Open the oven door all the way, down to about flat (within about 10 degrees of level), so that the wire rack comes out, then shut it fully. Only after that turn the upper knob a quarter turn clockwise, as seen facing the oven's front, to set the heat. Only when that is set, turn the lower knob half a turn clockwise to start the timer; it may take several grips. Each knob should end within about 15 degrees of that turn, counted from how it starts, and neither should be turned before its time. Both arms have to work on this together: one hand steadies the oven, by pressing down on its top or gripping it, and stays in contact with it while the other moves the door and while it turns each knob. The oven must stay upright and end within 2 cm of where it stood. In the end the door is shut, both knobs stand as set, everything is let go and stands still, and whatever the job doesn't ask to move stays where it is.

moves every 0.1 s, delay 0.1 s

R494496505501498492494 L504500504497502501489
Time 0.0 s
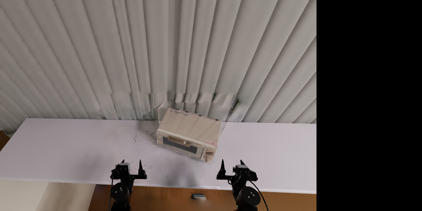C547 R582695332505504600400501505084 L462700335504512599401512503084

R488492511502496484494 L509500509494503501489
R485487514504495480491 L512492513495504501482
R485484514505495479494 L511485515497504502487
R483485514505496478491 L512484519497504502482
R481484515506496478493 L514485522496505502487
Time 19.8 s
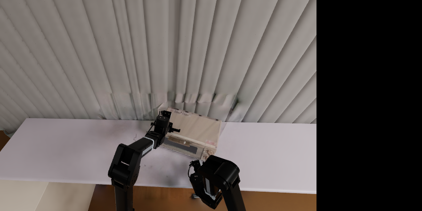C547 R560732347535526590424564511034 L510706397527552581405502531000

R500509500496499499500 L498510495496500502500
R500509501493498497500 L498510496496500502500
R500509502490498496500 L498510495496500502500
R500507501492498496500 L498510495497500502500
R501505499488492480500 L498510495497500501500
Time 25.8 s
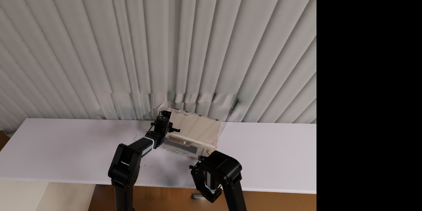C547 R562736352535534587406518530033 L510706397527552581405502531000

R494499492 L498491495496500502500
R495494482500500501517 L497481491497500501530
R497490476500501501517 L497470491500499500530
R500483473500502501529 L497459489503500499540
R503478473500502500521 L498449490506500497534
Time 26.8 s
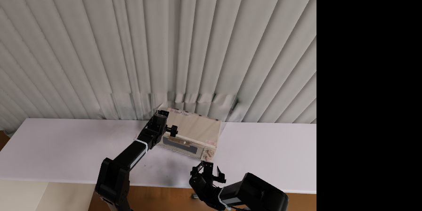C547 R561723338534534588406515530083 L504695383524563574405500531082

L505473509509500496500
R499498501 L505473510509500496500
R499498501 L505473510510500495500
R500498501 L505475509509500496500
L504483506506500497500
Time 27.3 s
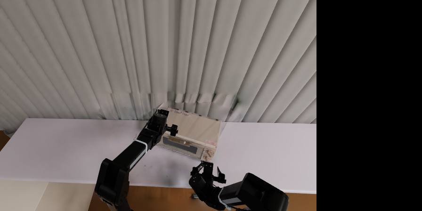C547 R561723338534535587406515530083 L504692385525560576405500531082

L502492503
L501496501
L500497501
L500498501
hold
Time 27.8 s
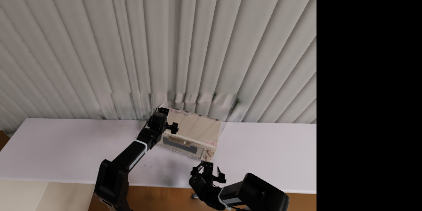C547 R561723338534534587406515531083 L505689386526557578405501531082

hold
hold
hold
hold
hold
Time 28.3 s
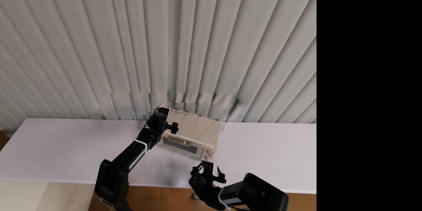C547 R561723338534534587406515531083 L505689386526557578405501531082

hold
hold
hold
hold
hold
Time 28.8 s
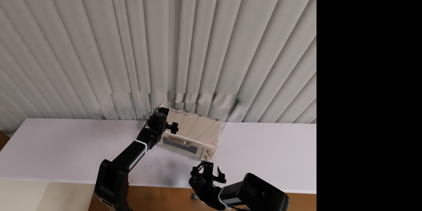C547 R561723338534534587406515531083 L505689386526557578405501531082

hold
hold
hold
hold
hold
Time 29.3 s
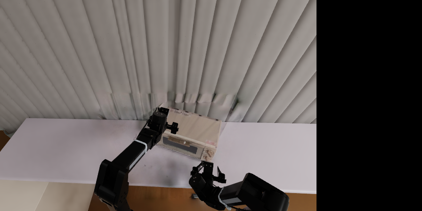C547 R561723338534534587406515531083 L505689386526557578405501531082

done
